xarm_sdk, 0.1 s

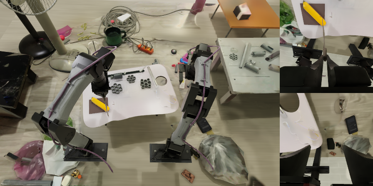R 374 -337 137, 24 -1 -97, -5 -100 0, 85. L 223 126 249, 22 6 -97, 20 -98 -2, 9. Camera -141 -40 915, 49 -1 -87, 1 -100 2
right.set_servo_cartesian([374.3, -336.8, 137.5, -179.8, -13.8, -2.6])
right.set_gripper_position(829)
left.set_servo_cartesian([222.6, 125.7, 248.7, -178.9, -13.4, 11.2])
left.set_gripper_position(83)

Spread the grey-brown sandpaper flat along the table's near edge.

right.set_servo_cartesian([374.0, -336.7, 137.3, -179.8, -13.7, -2.6])
right.set_gripper_position(830)
left.set_gripper_position(0)
